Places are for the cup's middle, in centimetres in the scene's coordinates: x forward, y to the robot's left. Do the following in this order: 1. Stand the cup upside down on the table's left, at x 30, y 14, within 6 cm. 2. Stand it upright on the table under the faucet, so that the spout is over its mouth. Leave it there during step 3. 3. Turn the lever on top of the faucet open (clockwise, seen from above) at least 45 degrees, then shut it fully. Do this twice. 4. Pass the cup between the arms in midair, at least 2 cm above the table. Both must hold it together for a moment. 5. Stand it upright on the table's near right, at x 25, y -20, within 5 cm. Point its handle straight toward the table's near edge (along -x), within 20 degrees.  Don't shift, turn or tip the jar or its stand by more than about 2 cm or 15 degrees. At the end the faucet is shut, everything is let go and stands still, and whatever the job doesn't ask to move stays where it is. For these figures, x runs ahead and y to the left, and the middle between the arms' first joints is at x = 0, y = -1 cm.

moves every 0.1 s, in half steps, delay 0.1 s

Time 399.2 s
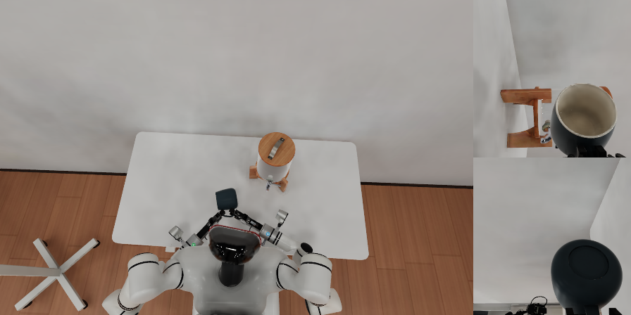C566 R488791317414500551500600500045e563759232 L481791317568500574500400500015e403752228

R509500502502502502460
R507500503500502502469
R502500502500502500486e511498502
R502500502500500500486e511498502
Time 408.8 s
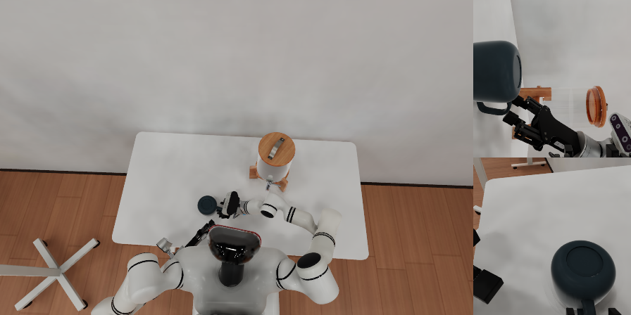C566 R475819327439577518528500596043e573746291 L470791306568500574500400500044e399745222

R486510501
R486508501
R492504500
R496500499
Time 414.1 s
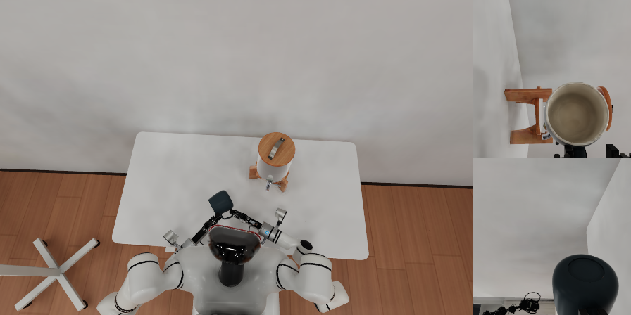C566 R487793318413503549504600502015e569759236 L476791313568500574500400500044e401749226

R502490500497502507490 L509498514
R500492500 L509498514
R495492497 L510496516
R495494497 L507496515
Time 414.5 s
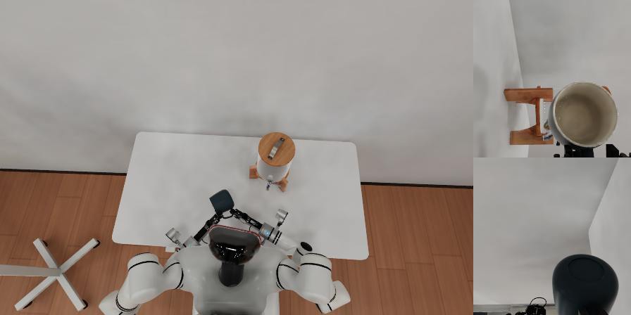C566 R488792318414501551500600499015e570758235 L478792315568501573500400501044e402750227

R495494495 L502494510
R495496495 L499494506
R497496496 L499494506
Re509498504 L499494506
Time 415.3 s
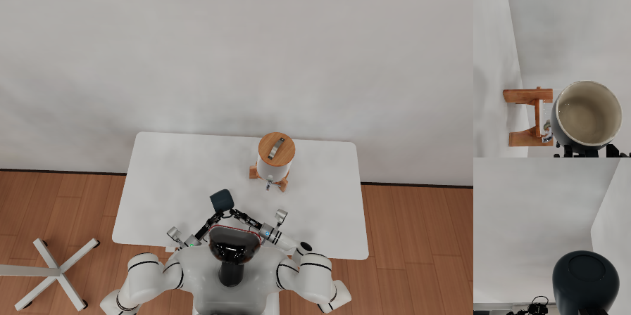C566 R488791318414500551499600500015e571758236 L479792316568501574500400500044e402751227

hold
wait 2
L502498498500488500460
L503500495500478502460
L503498495500478498468
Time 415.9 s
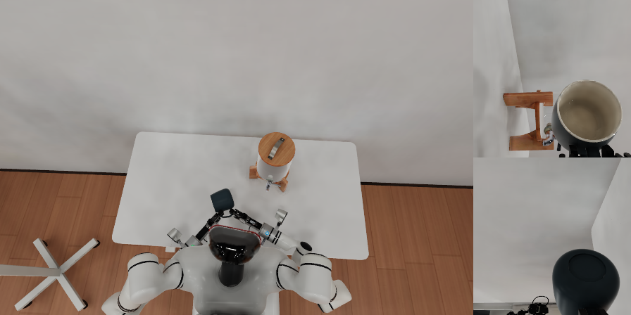C566 R487791318414500551499600500015e571758236 L479791316564500577501400500024e405751225

L503502495498480498486
L503502495498490498486
L503500495498498498486
L503500495
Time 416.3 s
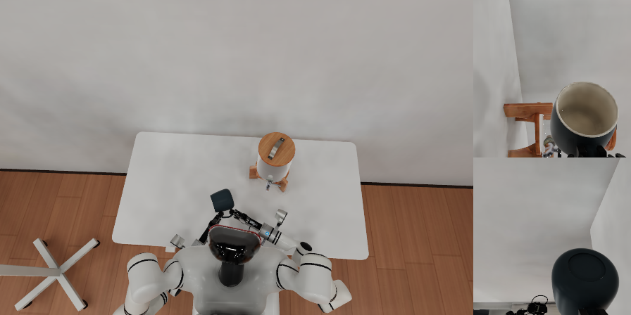C566 R487791317414500550500600500015e571758236 L479791316555501584501400500015e413751219

L503500495
L503500495
L503500495
L503500495
L503500495
L502500498
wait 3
R500500502500500500520
R500500502500500500520
R500500500500500500516
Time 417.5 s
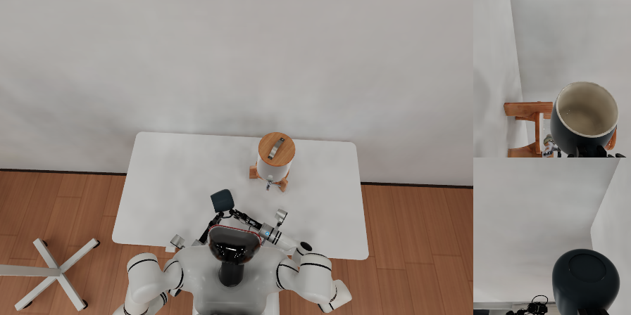C566 R487791318414500550500600500024e571758236 L479791316556501583500400501015e412751219

L496500503
L496500503
hold
hold
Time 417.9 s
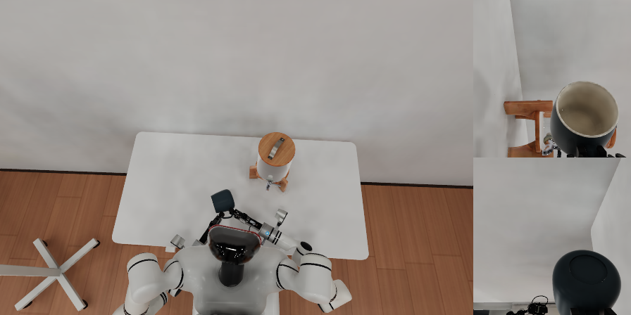C566 R488791318414500551500600500033e571758236 L480791316556501583500400501015e412751219

R511502492
R523500485
R549502480501500494500
R565500476504498489500
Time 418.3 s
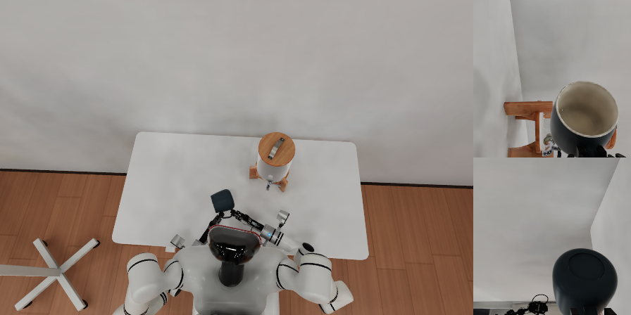C566 R490791316413500550500600500033e573757235 L479791316556501583500400501015e412751219

R555502480502498491500
R543502499507494482500
R540498514512488471500
R544498524515488462500 L502502500503502504490
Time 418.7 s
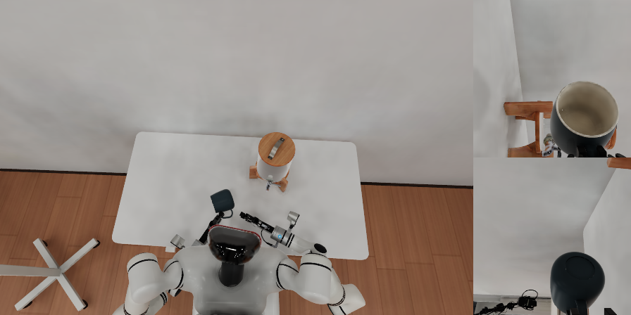C566 R500791314412507547511599504033e581752234 L479791316556501583500400501015e412751219

R543502522513488463500 L504504501504504507490
R545502521513486463500 L511506502505510515490
R546502523515486462500 L515510503507516523490
R544500524515486462500 L515514503510520529490
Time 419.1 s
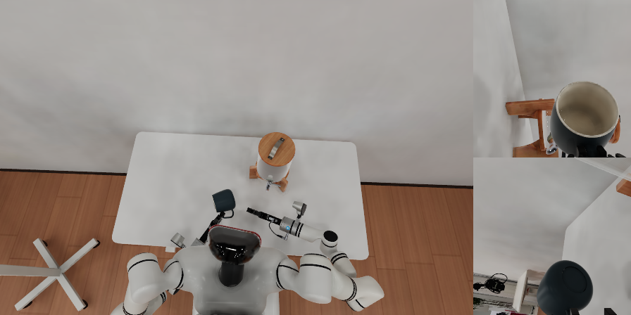C566 R508790318412523542531594513033e592745238 L480792316558502582506400499015e411751220

R544502524515488462500 L517516503511520532490
R546500523515488462500 L517516505511520532490
R546498523515486462500 L517514505510522531490
R546498525515486462500 L517516505511522532490
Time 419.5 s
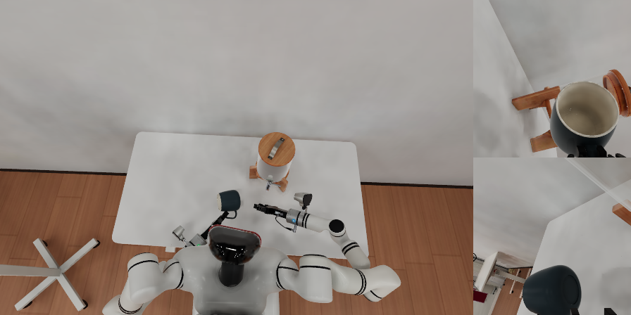C566 R517790323418544537555579527033e603733246 L484795317568511572528405488015e404751225

R544500524515486462500 L517516505511522532490
R544500524515486462500 L515516505511522532490
R544498524515486462500 L515516503511522532490
R546496525515486464500 L515516503513522532490
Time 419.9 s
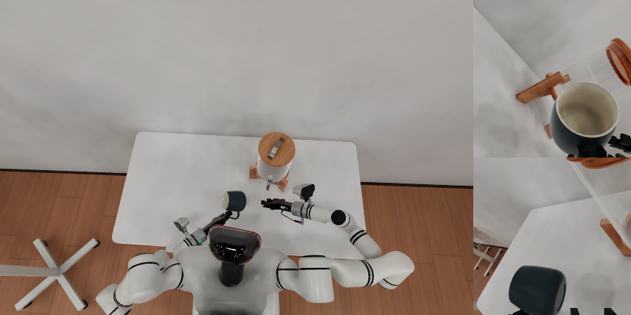C566 R526790328428560535570560539033e609721255 L488799318575523563546414476015e397750233

R546496525515486464500 L515516505513522532490
R544496526515488464500 L516516507511520532490
R540496524515486464500 L516514507511520532490
R538494525514486469500 L514516507513522532490
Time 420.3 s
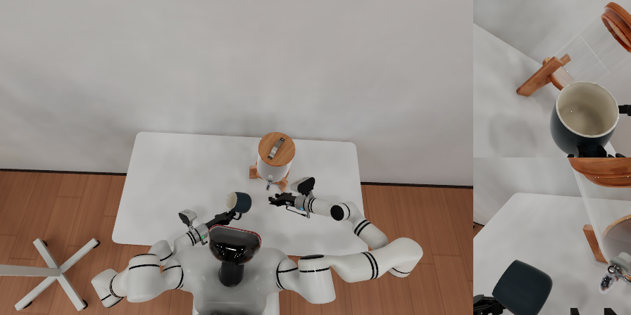C566 R534790332442573536578538550033e611708262 L492802318577536553559429463015e391749244

R535494523514488470500 L512516510513522532490
R532496518511490473500 L512516510513520534490
R528496519511488473500 L513512512513520532490
R526496517510490478500e497490513 L513512512513520532490
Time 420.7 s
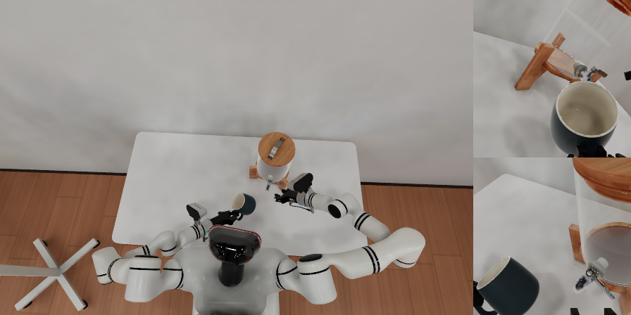C566 R541789336454580538580519558033e610700268 L495806319575549545567446448015e388745262

R525496513508490478500e498496509 L513512514513522532490
R519502514507494482500 L515512513513522532490
R514504518507494484500 L513510516513520532490e534482583
R503506516504496489500 L515510513513520532490e541486571
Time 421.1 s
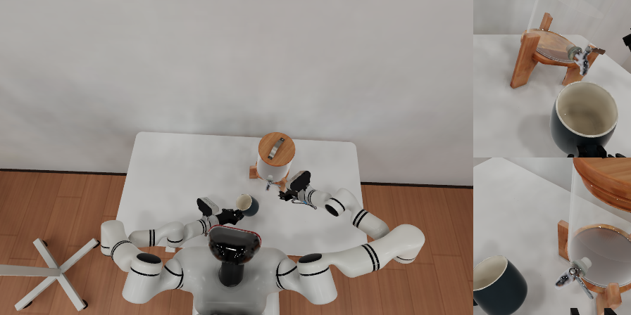C566 R546789339464584540578504562033e610699270 L497809320568562538568467434015e391740282

R495510513503496493500 L520512506510520531490
R492510512 L520512508512520530490
R492510512 L519510512512520530490
R492510510 L527520521512520530490
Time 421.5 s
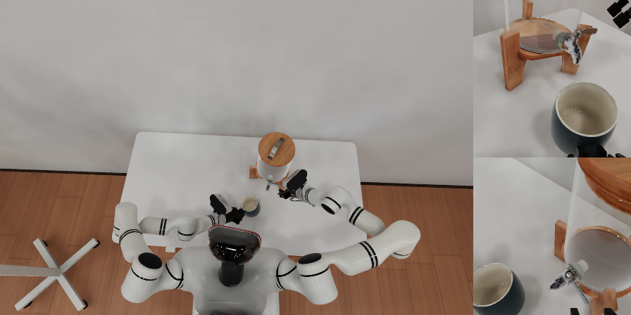C566 R546790342466585541577500564033e609701273 L500812321558574534563486423015e401737297

R491510508 L537528529512520530490e585494548
R495508505 L549524537508512517490e573510526
R497506505 L552520536
R496504503 L544516536
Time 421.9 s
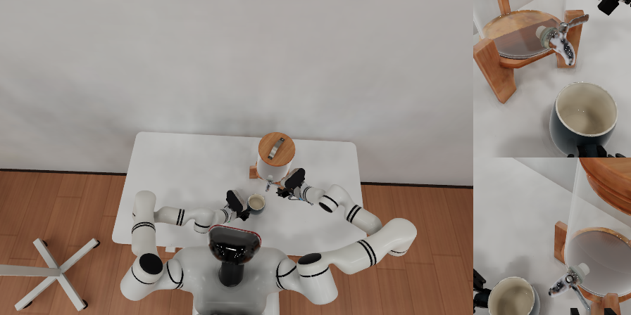C566 R544792344466585541577500564033e608704275 L508818327550580533555500417015e416735306

R496504503 L535510532
L523504520
L516504517e515512495
L516504519e515514493
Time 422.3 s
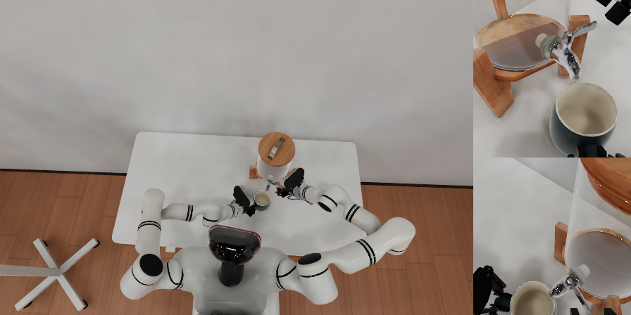C566 R544792344466585541577500564033e608704276 L514820331550580533555500416015e422735308

L514508518
L513506514
L513502514
L511502514
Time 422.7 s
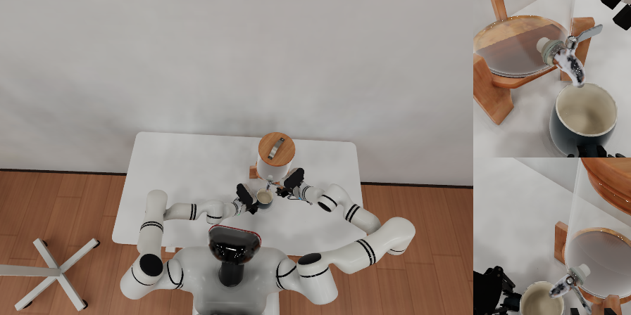C566 R544793344466585541577500564033e608704276 L517821334550580533555499417015e425737307

L511504514
L511502514
L506502509
L499500506
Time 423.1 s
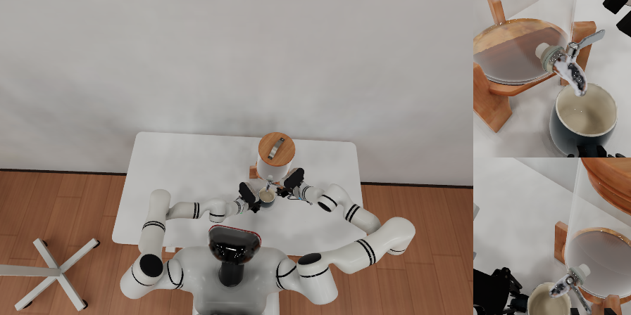C566 R544793344466585541577500564033e608704276 L519821335550580533555499417015e427737307

L497500507
L497500507
L497500507
L495500507
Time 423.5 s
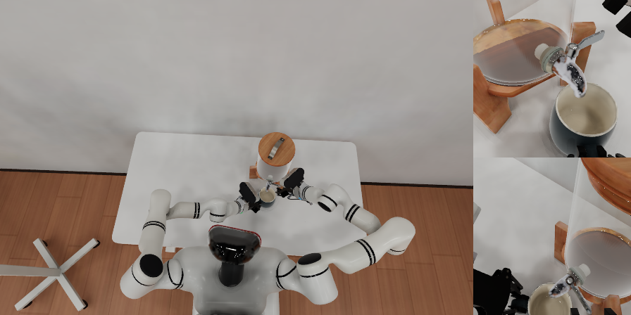C566 R544793344466585541577500564033e608704276 L520821336550580533555499417015e428737308

L497500505
L497500505
L496500503
L498500502
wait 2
R500500500500500500490 L500500500500500500530
R500500500500500500490 L500500500500500500530
R500500500500500500493 L500502500500500500524
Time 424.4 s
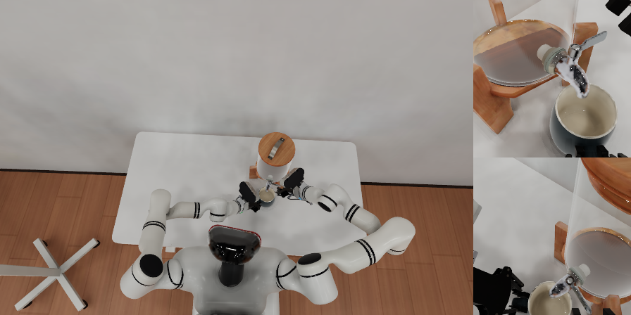C566 R544793344466585541577500564027e608704276 L520821336550580533555500417028e428737308

L498502498500500500507
hold
hold
hold
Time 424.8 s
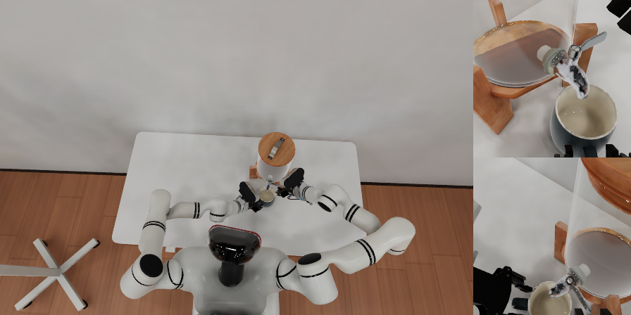C566 R544793344466585541577500564023e608705276 L519821336550580533555500417043e428737308

R496506503
R495512505
R489518508 L493490495
R488522511 L488480492
R488516509 L485478495
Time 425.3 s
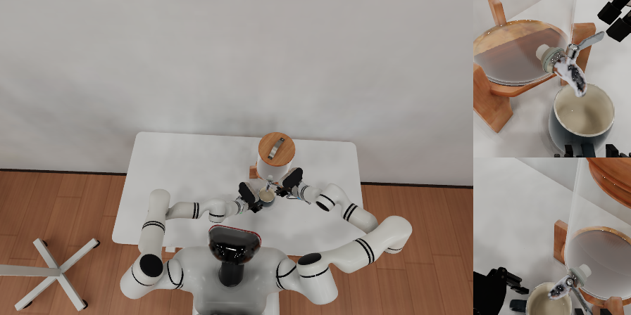C566 R543795345467585541577500564023e607707277 L519821335550580533555500417043e427737308

R491510504 L485480497
R495506503 L487482497
R496508503 L491486498
R496506503 L491488498
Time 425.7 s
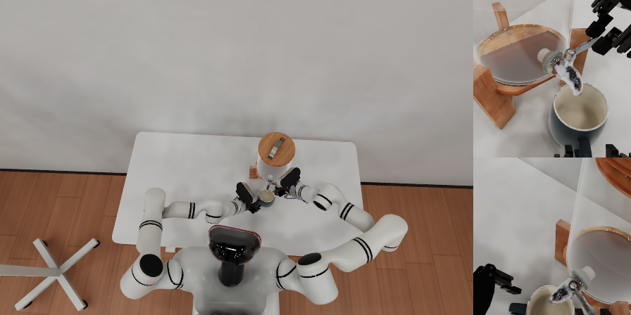C566 R541798347466585541577500564023e606710279 L516816334550580533555500417043e424735308

R496504503 L491488498
R498504502 L491488498
R498504502 L491490498
L496494499
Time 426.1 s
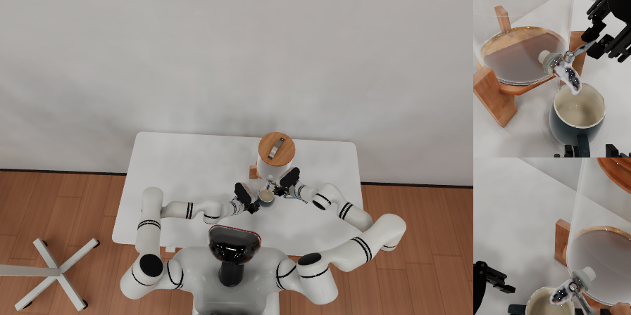C566 R541799347466585541577500564023e606711279 L515814333550580533555500417043e422734309

hold
hold
hold
R491500494
R483500487
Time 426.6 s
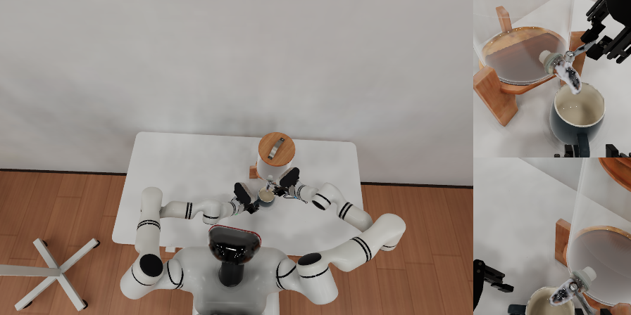C566 R541799347466585541577500564023e606711279 L514814333550580533555500417043e422734309

R474500481
R474498481
R474498481
R485500489
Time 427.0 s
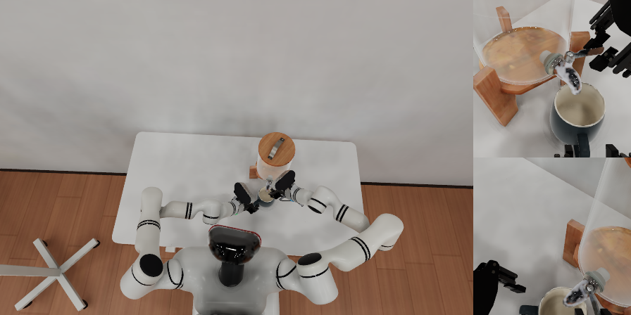C566 R536799344467585541577499564023e605713280 L514814333550580533555500417043e422734309

R488500492
R488500492
R486500491
R483498489
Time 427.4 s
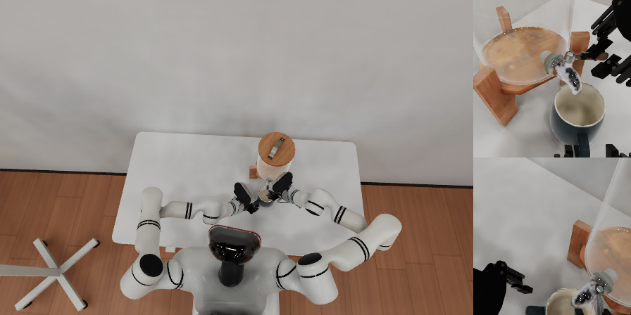C566 R534799343467585541577499564023e604715280 L514814333550580533555500417043e422734309

R483498489
R484498491
R489500494
R493498497
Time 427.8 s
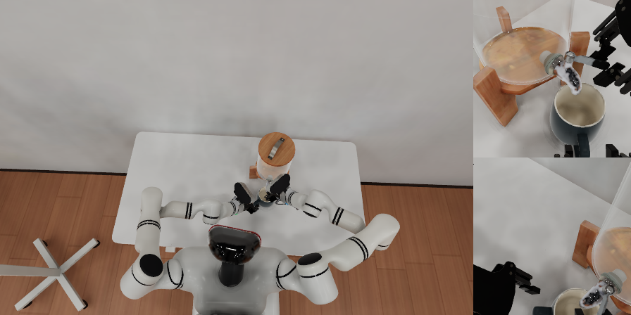C566 R532799341467585541577499564023e604717280 L514814333550580533555500417043e422734309

R496498499
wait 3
R505498503
R512500508
R526500517
